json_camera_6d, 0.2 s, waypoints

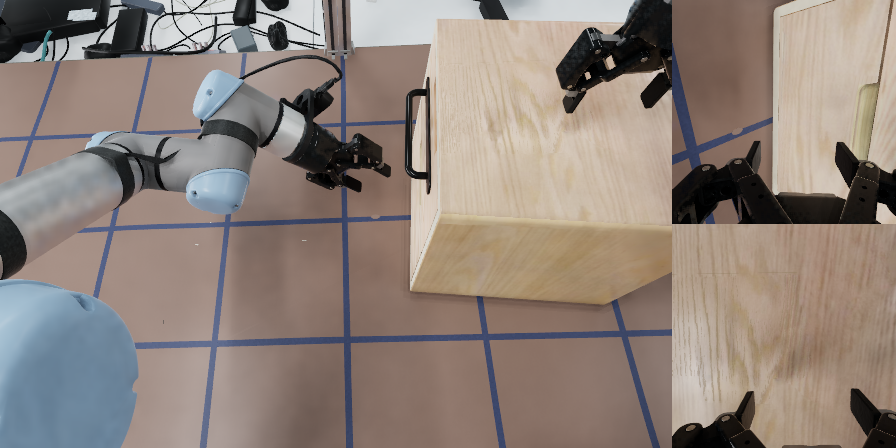R 318 -140 509, 5 42 91, 100 -5 -3, 88. L 67 -81 775, 77 32 55, 63 -28 -72, 73. Camera 793, -5 -42 -91
{"right": {"position": [0.318, -0.140, 0.509], "rotation": [-0.033, -0.906, 0.422, 0.998, -0.049, -0.028], "gripper": 0.088}, "left": {"position": [0.067, -0.081, 0.775], "rotation": [0.076, -0.904, 0.420, 0.629, -0.283, -0.724], "gripper": 0.073}}

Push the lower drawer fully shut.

{"done": true}
